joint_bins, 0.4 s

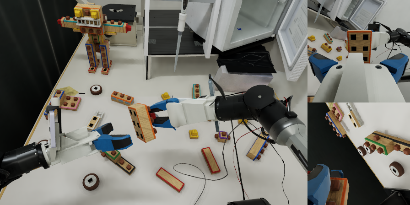R joints 4 61 -45 53 59 171, 244 -47 218, 35 76 -55, -57 -29 -77, 18. L joints -2 45 -14 84 -60 33, 183 32 233, 48 -88 -2, -66 -37 65, 91. Camera -136 -16 705, 66 -5 -75, -3 -100 5

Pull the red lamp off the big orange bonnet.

128 128 128 128 128 130 0 96 143 129 97 149 152 162
